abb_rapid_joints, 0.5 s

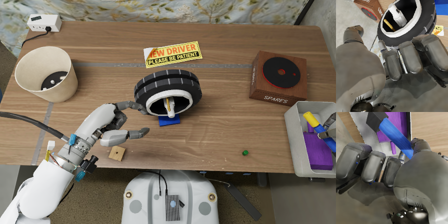R joints -109 -69 47 -138 -19 -63 51, 376 -470 188, -13 16 -98, -65 73 21, 19, tips -34 -158 232, -32 -187 233, -9 -152 134, 12 -153 130, 32 -156 123. L joints 96 34 -9 -154 9 18 -12, 376 70 285, 11 -82 -56, 99 16 -4, 38, tips -56 145 228, -56 195 230, -23 155 128, -2 156 126, 18 165 120. Camera 163 4 823, 41 0 -91, 0 -100 0
T_ROB_R: MoveAbsJ [-109.5,-69.5,46.6,-138.3,-19.4,-62.8,51.4], vmax, fine, tool0;
T_ROB_R: g_MoveTo 18.8;
T_ROB_R: Set_thumb [-33.7,-158.0,232.0];
T_ROB_R: Set_index [-31.9,-186.9,232.8];
T_ROB_R: Set_middle [-9.5,-151.8,134.0];
T_ROB_R: Set_ring [12.0,-153.2,129.6];
T_ROB_R: Set_little [32.1,-156.1,123.2];
T_ROB_L: MoveAbsJ [95.5,34.0,-8.8,-154.1,8.7,17.9,-12.5], vmax, fine, tool0;
T_ROB_L: g_MoveTo 38.0;
T_ROB_L: Set_thumb [-55.6,144.9,228.3];
T_ROB_L: Set_index [-55.6,194.8,229.6];
T_ROB_L: Set_middle [-23.1,155.5,127.6];
T_ROB_L: Set_ring [-2.2,156.3,126.0];
T_ROB_L: Set_little [18.4,164.5,119.5];

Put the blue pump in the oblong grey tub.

T_ROB_R: MoveAbsJ [-109.4,-76.6,41.3,-130.7,-24.7,-67.5,52.9], vmax, fine, tool0;
T_ROB_R: g_MoveTo 0.0;
T_ROB_R: Set_thumb [-33.8,-158.0,232.0];
T_ROB_L: g_MoveTo 40.7;
T_ROB_L: Set_thumb [-55.3,145.7,228.1];
T_ROB_L: Set_index [-55.5,194.6,229.6];
